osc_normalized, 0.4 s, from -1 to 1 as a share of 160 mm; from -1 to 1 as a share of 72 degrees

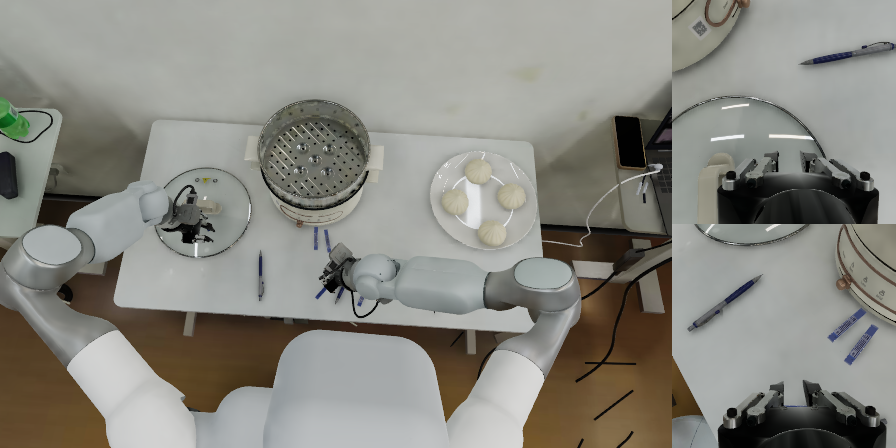R 414 33 53, 23 42 -88, 81 -58 -6, 22. L 501 352 56, 12 -28 -95, -99 4 -13, 26. Camera 59 -9 1381, 35 1 -93, 7 -100 1

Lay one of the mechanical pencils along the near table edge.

[-0.423, -0.034, 0.036, 0.113, -0.069, 0.395, 0.50, -0.167, -0.326, -0.036, 0.099, 0.016, -0.460, 0.40]
